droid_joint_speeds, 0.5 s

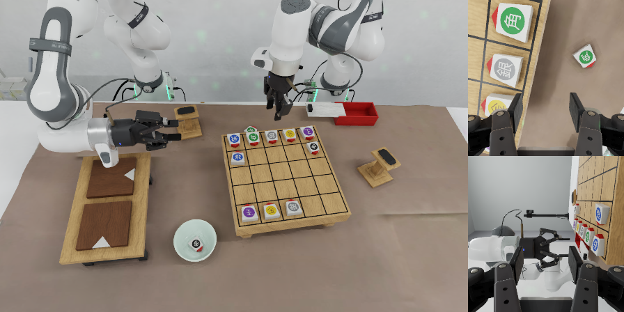R joints -14 11 6 -122 81 82 -43, 516 -199 252, -8 100 0, 0 0 -100, 53. L joints -50 -13 5 -129 2 119 25, 372 85 178, 4 -3 -100, -93 -37 -3, 53. Camera 1052 -54 873, -59 1 -81, 0 100 2

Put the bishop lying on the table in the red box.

[0.00, 0.00, 0.00, 0.00, 0.00, 0.00, 0.00, 0.41, -0.02, -0.06, -0.22, -0.23, -0.01, 0.30, -0.71, 0.52]
